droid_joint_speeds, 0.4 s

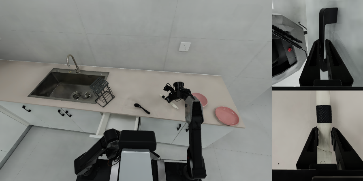R joints 7 140 -116 37 20 -35, 523 -233 66, 42 39 -82, 69 -72 1, 18. L joints -66 139 -12 -39 34 -151, 160 204 -124, 49 21 -85, 87 -8 48, 8. Camera -97 -12 903, 64 4 -76, 4 -100 -2

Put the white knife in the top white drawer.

[0.51, 0.03, 0.08, -0.23, -0.05, 0.14, 1.00, 0.00, 0.00, 0.00, 0.00, 0.00, 0.00, 1.00]
